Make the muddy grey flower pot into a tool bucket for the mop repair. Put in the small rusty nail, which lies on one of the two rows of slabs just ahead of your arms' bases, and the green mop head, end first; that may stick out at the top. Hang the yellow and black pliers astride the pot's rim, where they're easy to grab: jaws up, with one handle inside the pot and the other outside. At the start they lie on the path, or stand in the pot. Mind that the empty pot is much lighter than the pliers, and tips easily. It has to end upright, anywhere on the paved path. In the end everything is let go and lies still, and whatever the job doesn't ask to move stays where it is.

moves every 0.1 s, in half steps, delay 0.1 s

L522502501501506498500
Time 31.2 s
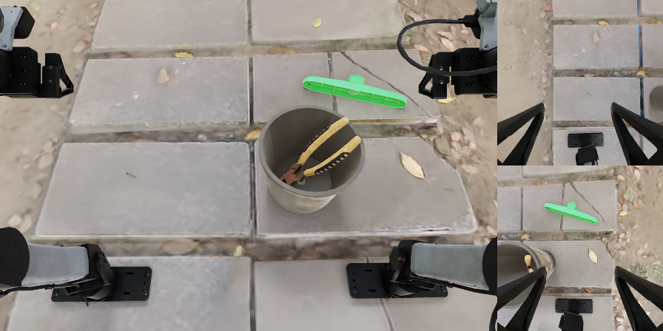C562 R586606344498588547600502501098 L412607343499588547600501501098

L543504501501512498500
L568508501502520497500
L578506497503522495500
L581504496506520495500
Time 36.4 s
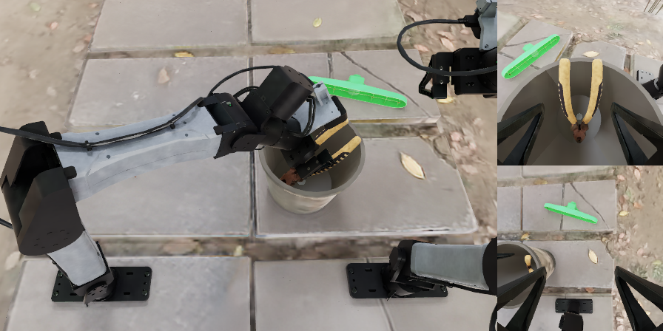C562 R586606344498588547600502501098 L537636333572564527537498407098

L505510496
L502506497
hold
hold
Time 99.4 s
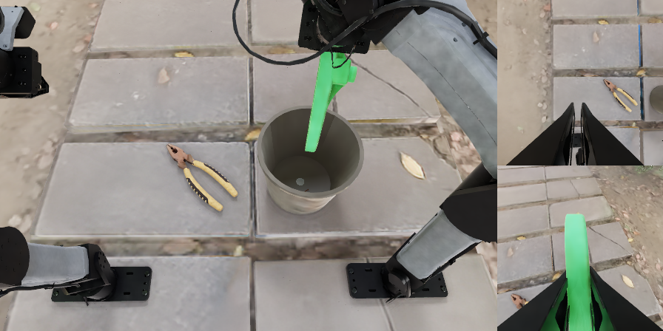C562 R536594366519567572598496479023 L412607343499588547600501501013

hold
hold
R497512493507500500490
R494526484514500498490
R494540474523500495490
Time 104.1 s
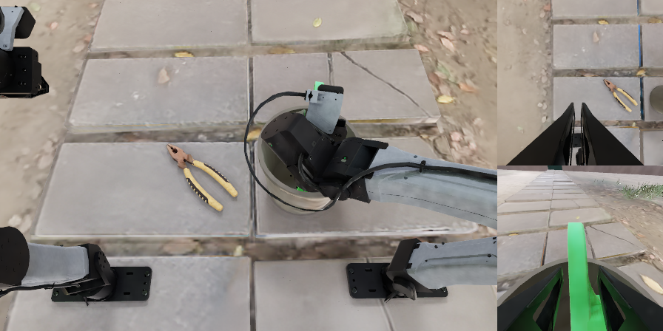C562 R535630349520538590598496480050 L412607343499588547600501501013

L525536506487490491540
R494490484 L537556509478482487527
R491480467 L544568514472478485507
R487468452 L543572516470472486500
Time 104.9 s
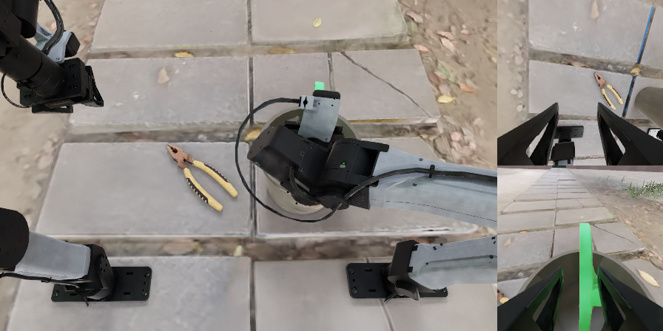C562 R531622340516541590599497484050 L425624346507597524598488518058

R570462498460490501500 L546570508473468490500
R575480501456486496500 L546570508471468492500
R569490500453482494500 L547570506471468492500
R563496498453478494500 L551570507470468491500
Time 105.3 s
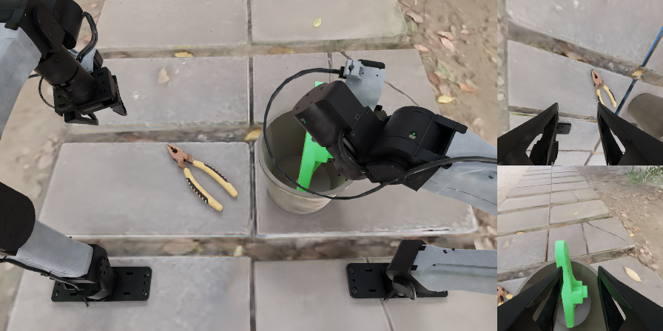C562 R546614342516555582598500482050 L433635348509599511594488532058

R558494497455476495500 L554570504471468489500
R558496494458474497500 L555570502471468489500
R556494493458472500500 L554570499470468491500
R556492493462472502500 L554570499470468491500
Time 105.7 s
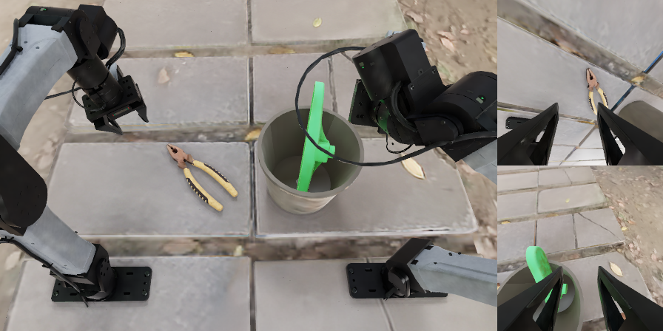C562 R559611344515569571598496483050 L441646350514599499588488546058

R553490494465470505500 L556572498470468491500
R551494494464470506500 L553574494469468493500
R547498496465468507500 L552574492467468491500
R518504495474470506500 L537552492475476494500
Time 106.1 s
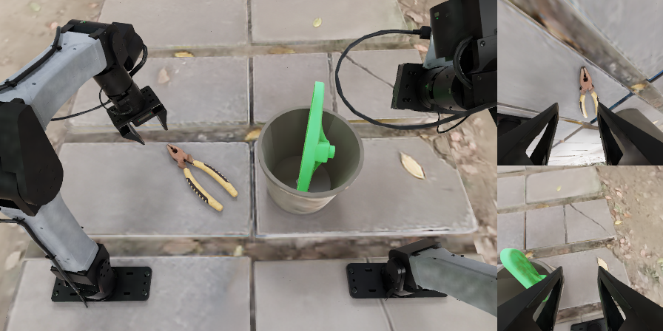C562 R574607345512579561599496485050 L448658351519597488580491559058

R512506494477470508500 L528548488476478495500
R512504494481472509500 L523542485478478497500
R526496498483478510500 L523546482477480498500
R513498499489480509500 L518540481478486499500
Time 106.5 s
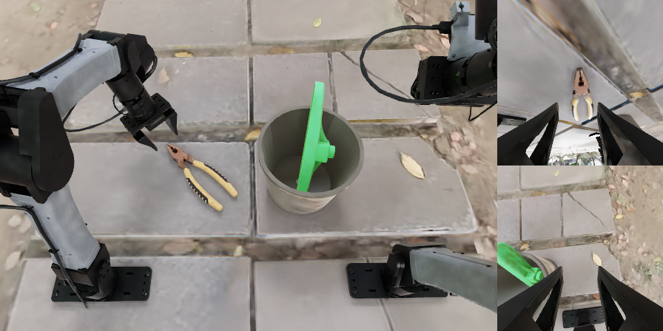C562 R581607344508584553599497490050 L452664351524595482574494567058

R501500498490478507500 L512524484484490498500
R498502499491480509500 L507512483488494499500
R506498502493482507500 L504506483490496500500
R505498503494484508500 L503506482490498503500
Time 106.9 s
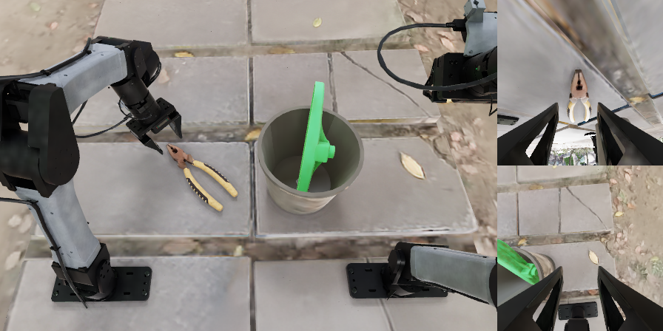C562 R584606344504587549600498494050 L453667352526595480571495570058

R502498504494484508500 L501506481490498503500
R500498503496486509500 L501506481490500503500
R502498504496486509500 L500504483490500503500
R500500503497488508500 L499502487493500503500
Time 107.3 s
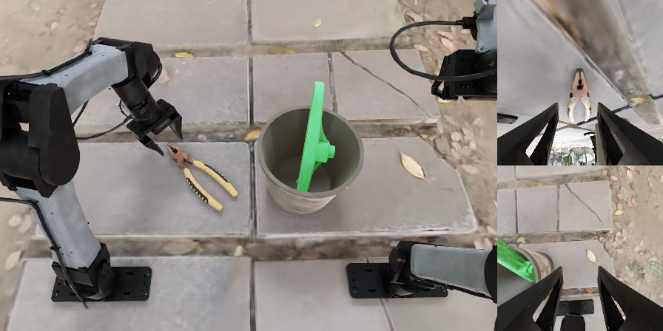C562 R587606344503588547600499496050 L454667350526594478571497571058

R495500504497488508500 L499502492
R488500504500488507500 L498500496
R487500505500490507500
R487500505500490507500
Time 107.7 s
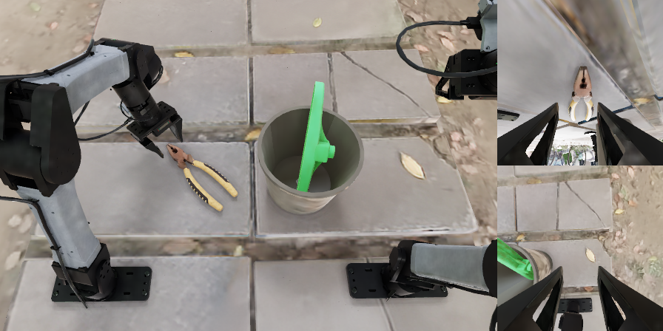C562 R588606344502589546600500497050 L454667349525594477570499571058

R488500506501492506500
R491500506501492506500
R495500504502496504500
R496498502
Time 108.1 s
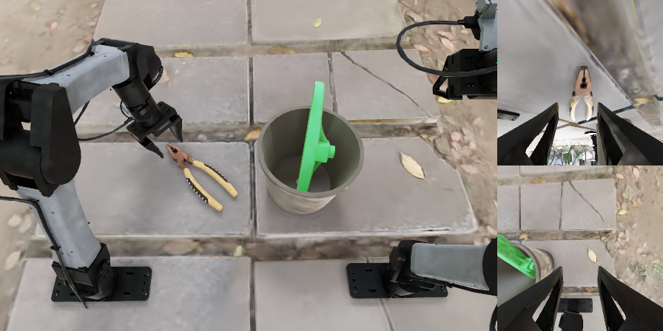C562 R586606344498589546600502501050 L454667349525594476570499571058

hold
hold
hold
hold
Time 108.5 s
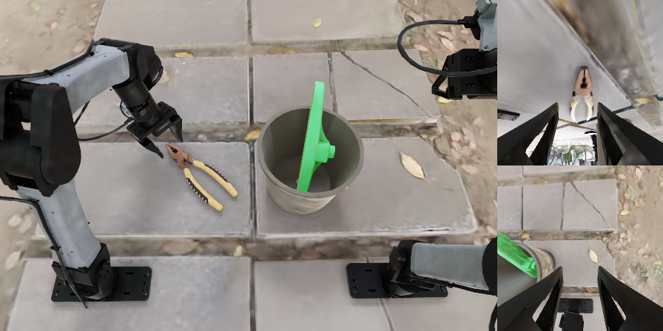C562 R586606344497589546600503501050 L454668349525594476571499571058

L505514506
L512526511502502497500
L512528511
L512530511
L511526512
L512526511507498497500
